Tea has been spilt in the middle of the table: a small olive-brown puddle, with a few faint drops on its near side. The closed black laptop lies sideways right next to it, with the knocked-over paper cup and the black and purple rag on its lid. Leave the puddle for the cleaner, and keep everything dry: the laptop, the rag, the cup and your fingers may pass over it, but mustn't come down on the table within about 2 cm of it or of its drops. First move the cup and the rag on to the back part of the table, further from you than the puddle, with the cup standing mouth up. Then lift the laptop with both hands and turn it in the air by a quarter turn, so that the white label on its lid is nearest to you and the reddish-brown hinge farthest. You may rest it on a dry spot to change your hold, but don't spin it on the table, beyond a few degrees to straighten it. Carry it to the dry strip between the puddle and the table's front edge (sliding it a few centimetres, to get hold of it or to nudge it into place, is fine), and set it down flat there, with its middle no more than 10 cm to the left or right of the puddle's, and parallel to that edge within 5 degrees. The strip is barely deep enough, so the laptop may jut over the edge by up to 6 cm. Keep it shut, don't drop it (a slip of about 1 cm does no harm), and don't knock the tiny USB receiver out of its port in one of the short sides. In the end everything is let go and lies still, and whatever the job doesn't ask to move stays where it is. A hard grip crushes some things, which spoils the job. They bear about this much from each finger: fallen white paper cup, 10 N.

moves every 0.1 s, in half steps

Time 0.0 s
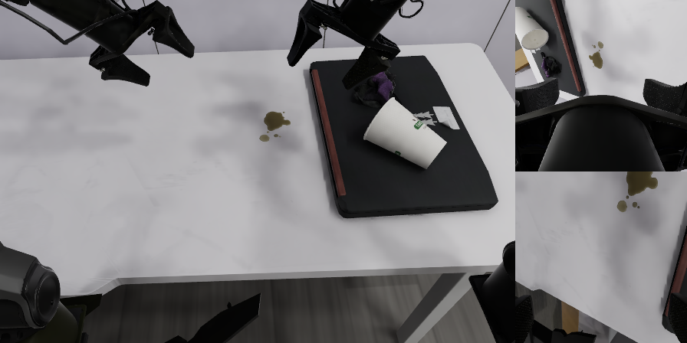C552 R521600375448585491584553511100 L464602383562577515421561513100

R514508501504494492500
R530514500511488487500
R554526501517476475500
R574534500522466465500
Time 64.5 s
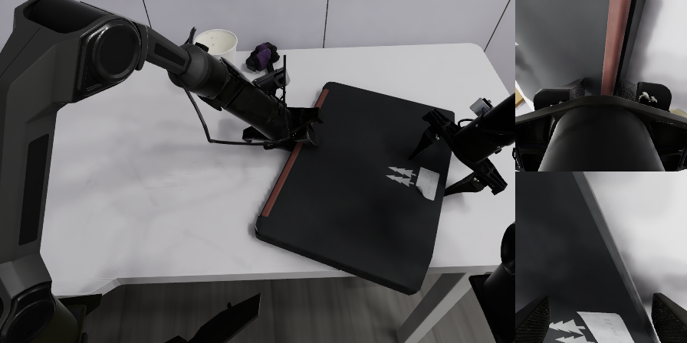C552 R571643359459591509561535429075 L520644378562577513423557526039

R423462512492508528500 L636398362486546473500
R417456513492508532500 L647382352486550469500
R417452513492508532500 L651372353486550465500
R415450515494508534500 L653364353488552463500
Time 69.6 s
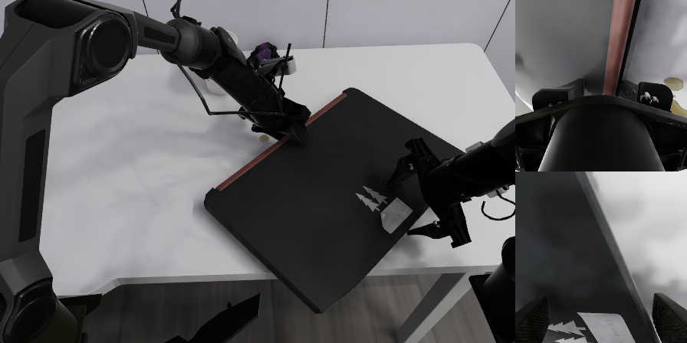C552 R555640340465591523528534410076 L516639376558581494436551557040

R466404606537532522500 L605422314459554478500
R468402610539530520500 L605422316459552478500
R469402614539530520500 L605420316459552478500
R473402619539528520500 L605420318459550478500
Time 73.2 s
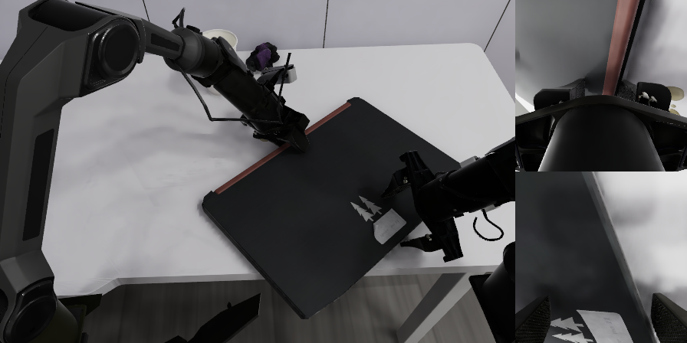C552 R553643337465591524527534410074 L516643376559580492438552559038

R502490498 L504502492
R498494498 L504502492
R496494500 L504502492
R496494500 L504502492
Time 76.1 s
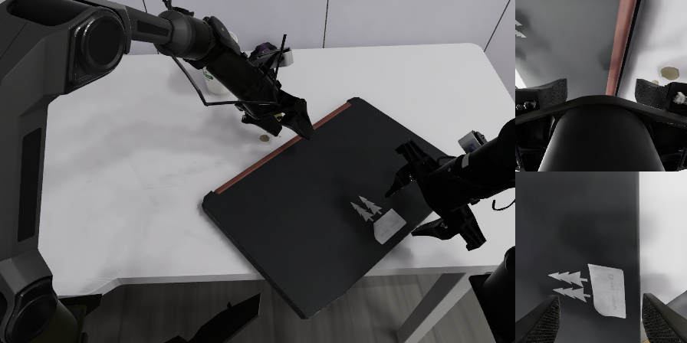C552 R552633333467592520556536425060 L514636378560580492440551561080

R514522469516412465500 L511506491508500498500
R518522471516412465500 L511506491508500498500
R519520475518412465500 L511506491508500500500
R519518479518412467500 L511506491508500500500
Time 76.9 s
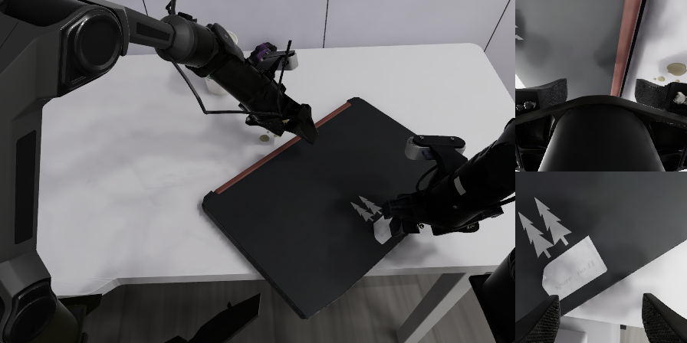C552 R556637328483597517598514514060 L516636377560580499440546566080

R518512495518412467500 L507508490510498501500
R518510499518412467500 L507508490508500500500
R516510503520412467500 L505508490508500500500
R514508505520410467500 L504506492508500500500
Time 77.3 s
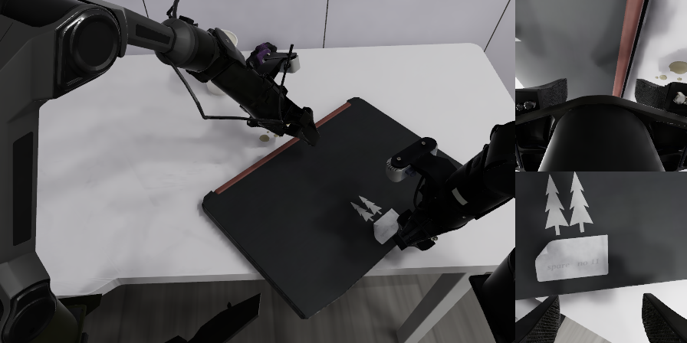C552 R558637328489597523580495559060 L517636376560580502440543568080

R512506507520412465500 L502508492508498500500
R510504509522412465500 L502508492508498502500
R507502510522412465500 L503508490510500503500
R503500512524412465500 L503508490510500503500
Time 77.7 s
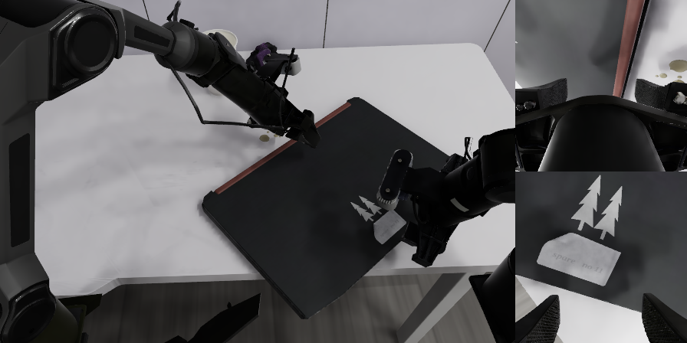C552 R557636331491594532541474588060 L517636376560580506440539570080

R501500514524412465500 L501508490508500502500
R497498514524414463500 L498508492508498502500
R495498514526414463500 L499510490508498502500
R498514506517442475500 L499524490
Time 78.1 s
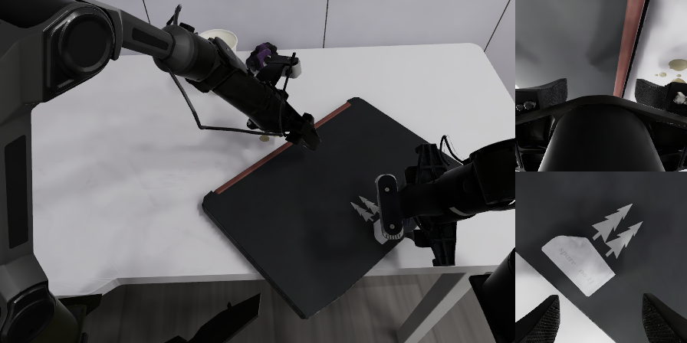C552 R555635334489590541493458590060 L517636375559580510440536571080

R502532498507470486500 L499536490502500504500
R508542492498490494500 L501542490
R507544490 L501546488
R504538492 L499544488
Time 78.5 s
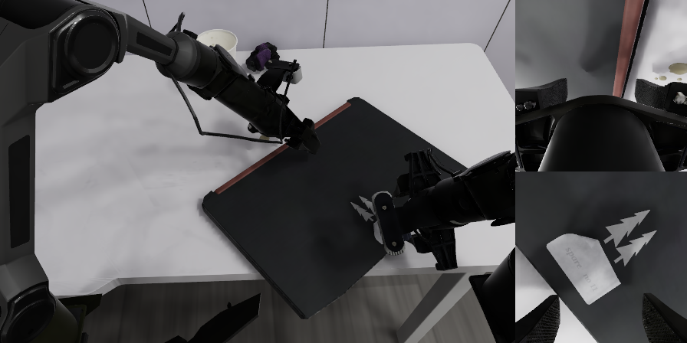C552 R555639334489590543482456588060 L517639375559580511440534572080

R506534492 L497540488
R506524494 L497532490
R509522490494502498500 L497528490
R500500500500500500500 L500500500500500500500
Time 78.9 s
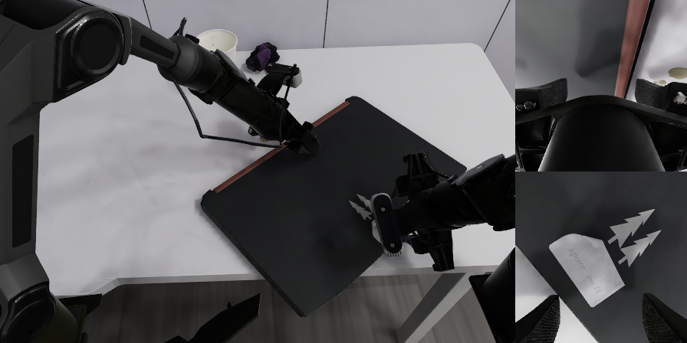C552 R555640335488589544483454587060 L517640375559580512440534572080

R500500500500500500500
R502492496
R502494496
R504496496
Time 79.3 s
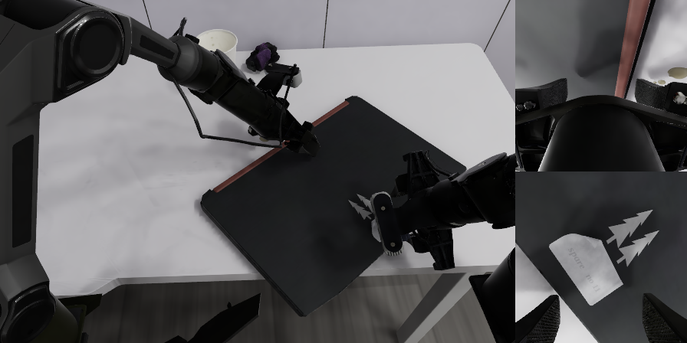C552 R555639335488589544482455587060 L517640375559580512440534572080

R504500496
R504500498
hold
hold
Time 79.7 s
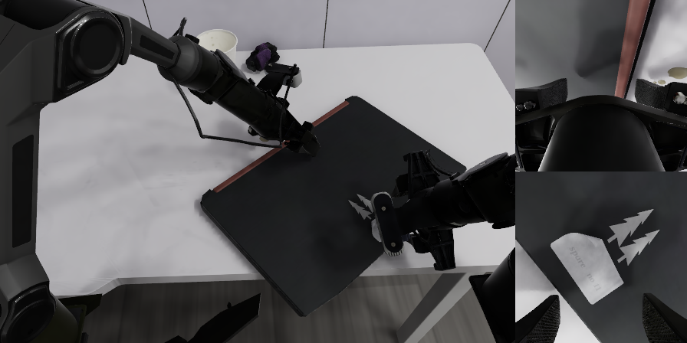C552 R555639335489589544482455587060 L517640375559580512440534572080

R504502496496502498500 L496504496498500502500
R504502494494504496500 L492506494496502502500
R504506492494502496500 L492510494
R508512492 L494512494
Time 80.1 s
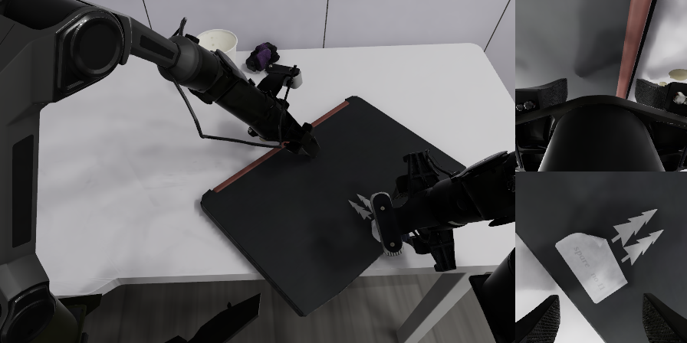C552 R555639334490590542483457588060 L517640375559580511440534573080

R508512494 L496512496
R508516494 L496514496
R511520491 L496518496
R511522491 L496520496
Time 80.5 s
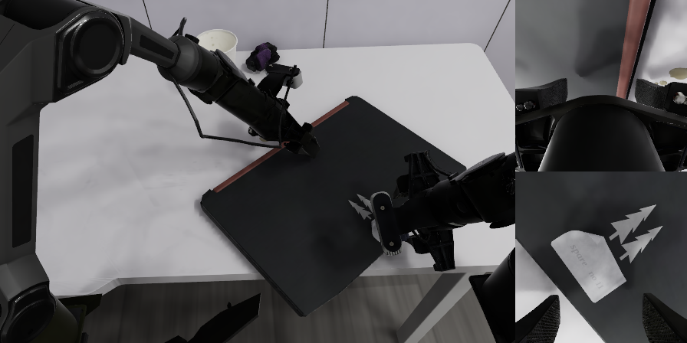C552 R556640335491590543484456588060 L517640375559580511441534573080

R508522492 L494524496496496502500
R504518492496498498500 L494522496496496504500
R506514492494498498500 L492520496
R509512490494498496500 L492520498
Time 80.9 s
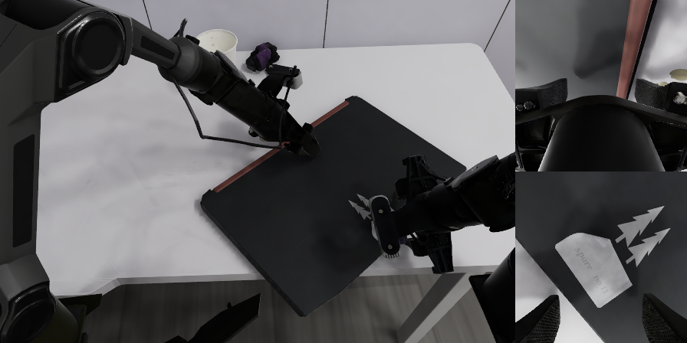C552 R555641334491590543483456588060 L517641375560580511441535573080

R509510490 L492520498
R506510492 L492520498
R506510492 L494516496
R506508492 L494512496
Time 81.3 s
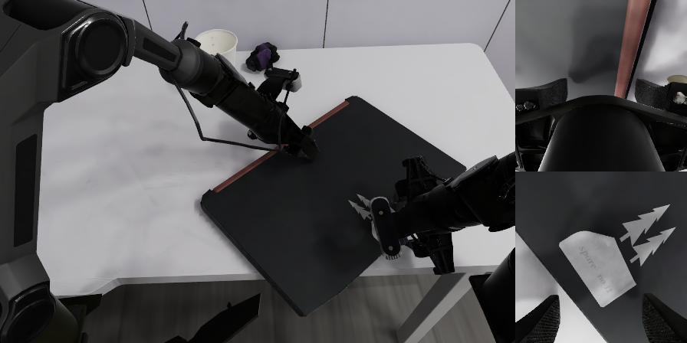C552 R556642334492590542482457589060 L516643375558580511440534572080

R506506494 L496506498
R504504496
hold
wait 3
R496502504502498502500 L500496504498504498491
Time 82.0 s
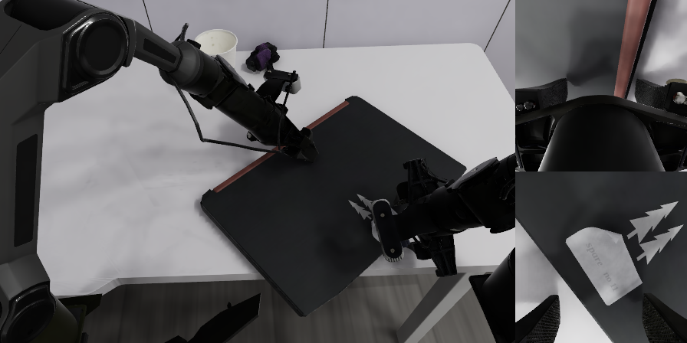C552 R556642333492591541482458589060 L516643374558581510439534572078

R494504506502496506500 L499490510494506496491
R487502511502498506500 L502490508490508495495
R483500513 L504488506488510493500
R483500515 L506490502486510495500
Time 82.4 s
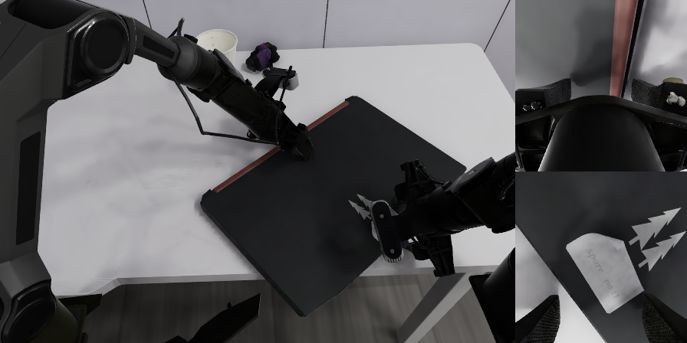C552 R556644334490591540481459589060 L515643375559580504442539572071

R479498519 L506492498486510495500
R477496517504500506500 L506492498490508495500
R477496515504500506500 L506492496492506496500
R483498511502500506500 L510494495496504496500
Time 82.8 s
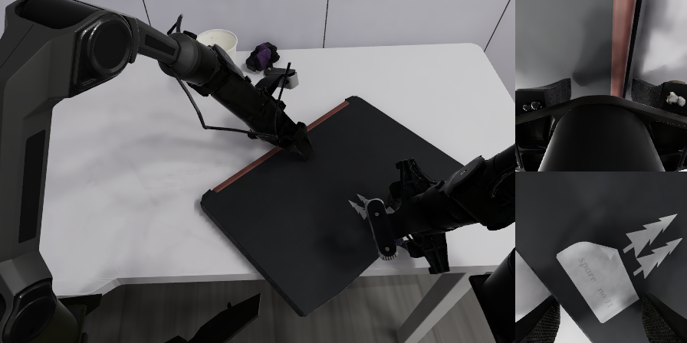C552 R554644335490591540480458589060 L516643375560580498445544571071

R487500509 L512496493
R483496513504502506500 L519496479496506496500
R500500500500500500500 L500500500500500500500
L500500500
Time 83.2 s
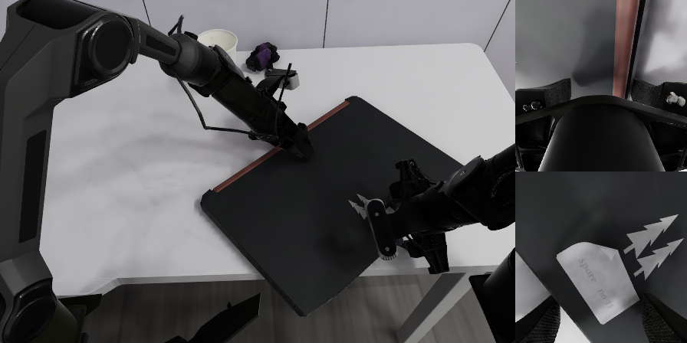C552 R554645335489591540480458589060 L516643374560580497445544571071

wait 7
R496496504502500502500 L502498496498500498500
R492492508504502504500 L504496494496500496500
R489490509506502504500 L509496486494502496500
R487488509506502506500 L513496477494506496500
R481484515508502508500 L520496461490510497500
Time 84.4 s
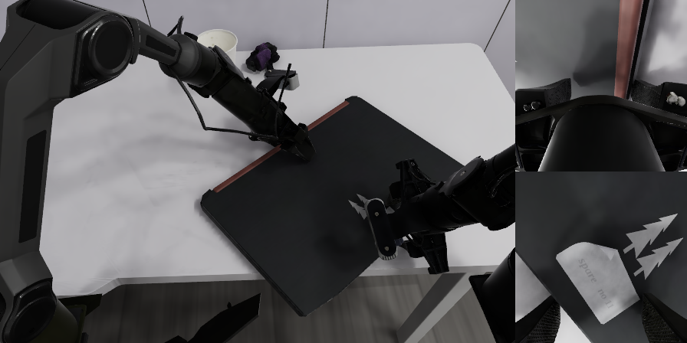C552 R554645335489591540481458589060 L516643373561579496446545571071

R475478519508502508500 L527498447488512497500
R466472526511502513500 L534496432484516495500
R458464532513502515500 L543494410480522495500
R446454541517504519500 L557484387477528491500
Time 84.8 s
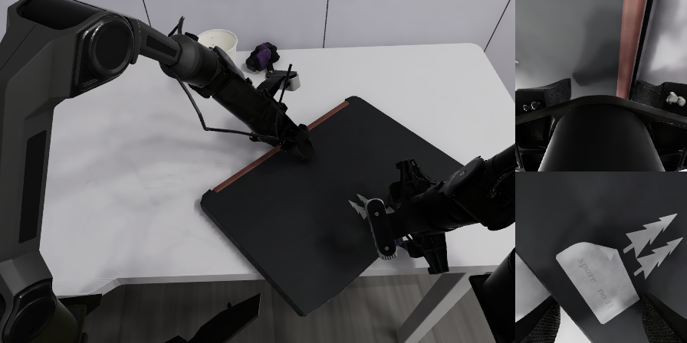C552 R554645335489591540481458589060 L516643373561579496446545571071

R435444548521504523500 L568474364471534488500
R423430558522506529500 L579460340467542484500
R412418567526506534500 L591446319463548482500
R404410572528508538500 L599432307463552478500
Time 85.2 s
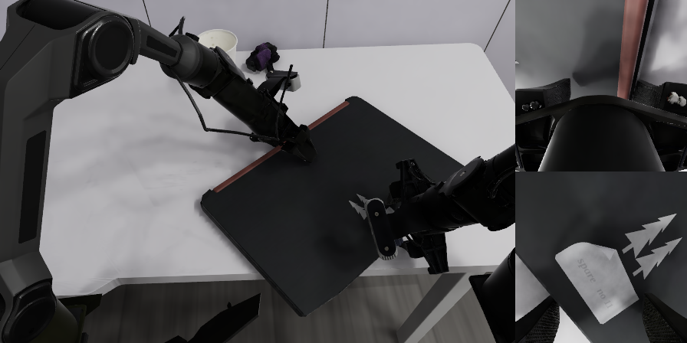C552 R554644335489591541481458589061 L517643373561579497446545571072

R395400578532508540500 L606418296461556476500
R393396578532508542500 L608408298462558472500
R393394580532510542500 L612400298462560470500
R393392578529508544500 L612394300464560470500
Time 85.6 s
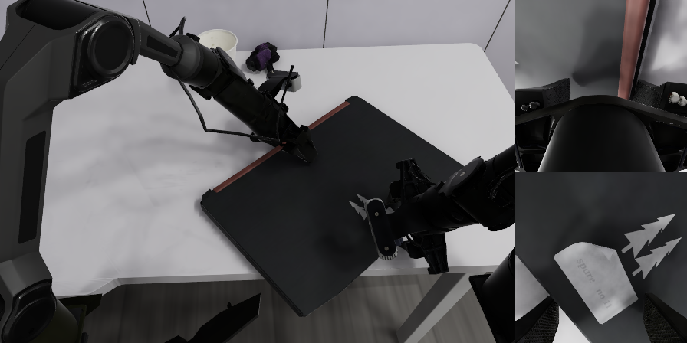C552 R554644335489591541481458589062 L517643373561580497446544571073

R391390576529508544500 L612390300464560470500
R390388574529506544500 L610388300464558470500
R390388574527506544500 L610386302464558472500
R388384572527504544500 L608386302464558472500
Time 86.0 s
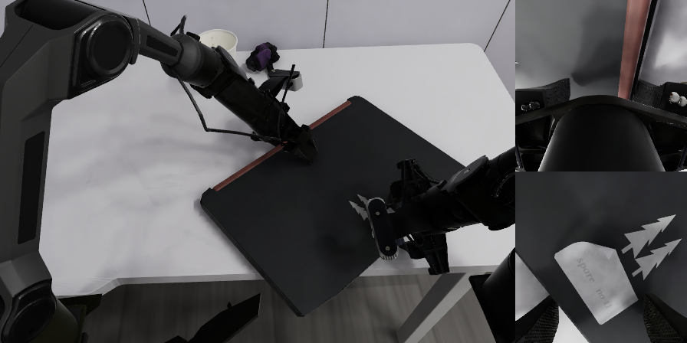C552 R554644334488591540482459589062 L517642372560580497446544572073

R384382567525502546500 L606386302464558472500
R382378567525502546500 L606384304464558472500
R380376565525502548500 L604382306464558472500
R378374565525500548500 L604382306464558472500
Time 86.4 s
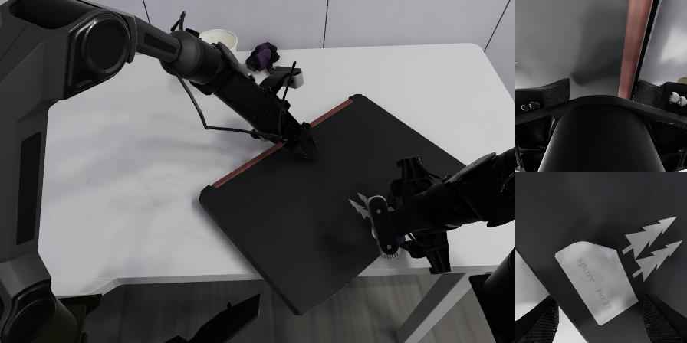C552 R553642334487591539482459589062 L517641372560580497446543572073

R378374563525500548500 L605382308464558472500
R376372563525498550500 L605382308464556472500
R376370561525498550500 L605382308464556472500
R376372559525498552500 L604384306464556472500
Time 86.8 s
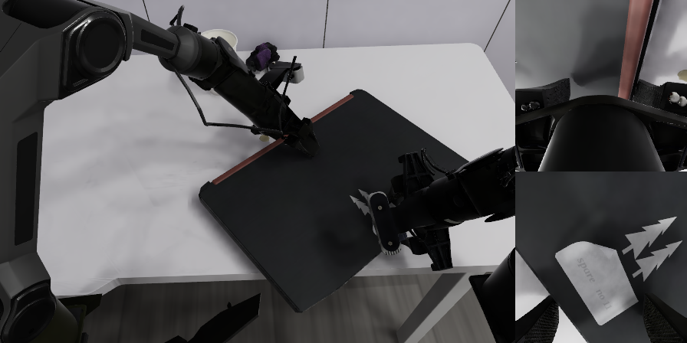C552 R553640334487591540481458589062 L517638373560580498446542573073

R374372557523498551500 L604386306461556474500
R374376557523498553500 L604390306461558474500
R374378557523498551500 L604394306461558474500
R374382557523496551500 L604396306463558474500
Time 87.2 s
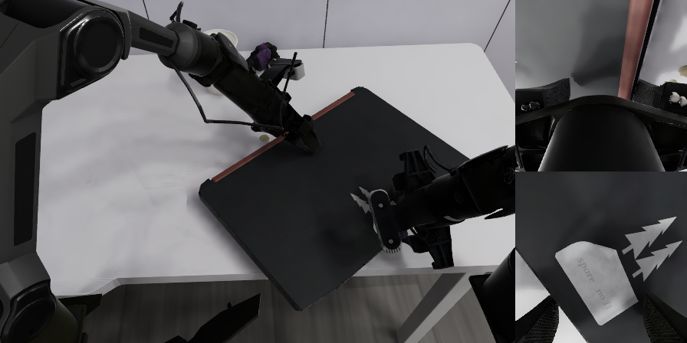C552 R554639334488591540482458589062 L518637373560580498446543573073

R374382557523496551500 L602396304463556474500
R374382557523496553500 L602396304463556474500
R374384557523496553500 L602398304463556474500
R372384557523496551500 L602398304463556474500
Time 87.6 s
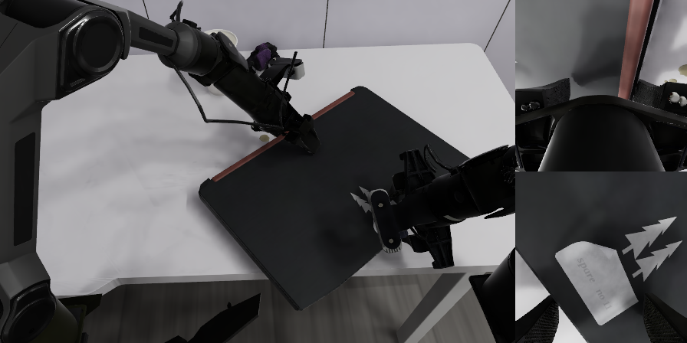C552 R554639334488591540482458589062 L518637373560580498446542573073

R372384557523496551500 L602400304461556474500
R372384557523496553500 L602398304463556474500
R375386555521498551500 L604400304464558472500
R375388553521500551500 L604400304464560472500
R375390549521502549500 L602400302464562472500
R375394545519506547500 L602400302464562472500
R377396543517508547500 L602402302464564472500
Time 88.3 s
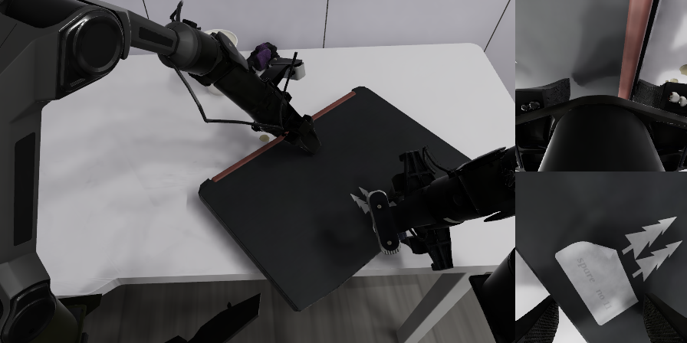C552 R553638334489591541483458589062 L518637373560580497447542574073

R379400541517510545500 L602402302462564472500
R382404537518512543500 L600404299462566472500
R384406535516514543500 L600406297462568472500
R386408533516518541500 L598408295460570472500
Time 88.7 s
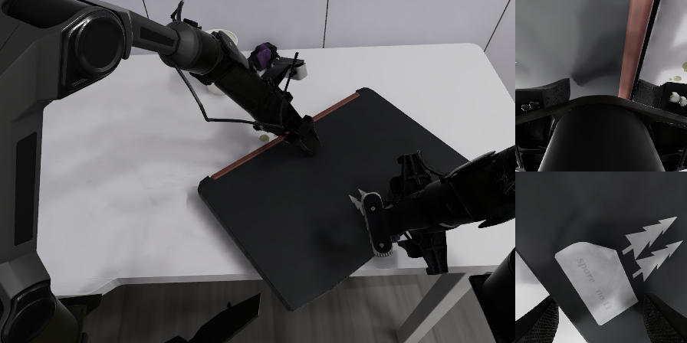C552 R552638332492591541486458590062 L518637372561579496451542576073

R390410534516518539500 L596408295460570472500
R394414534518520537500 L594406293460572472500
R398416534518520537500 L592406291459572474500
R402420534520522535500 L590406291461572474500
